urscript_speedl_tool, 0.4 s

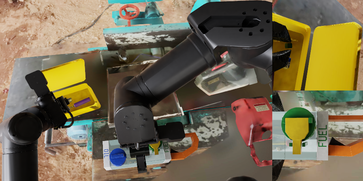R 14 733 154, 6 100 1, 13 0 -99, 86. L -308 736 339, -29 83 48, 85 0 52, 18. Camera 757, 0 88 48, 100 0 0

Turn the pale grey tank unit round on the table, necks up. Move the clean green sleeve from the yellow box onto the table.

speedl(in_tool([0.017, -0.012, -0.163, -0.01, 0.00, 0.31]), a=5) # right
rq_move(132) # right
speedl(in_tool([0.002, 0.000, -0.001, -0.01, 0.00, 0.00]), a=5) # left
rq_move(255) # left
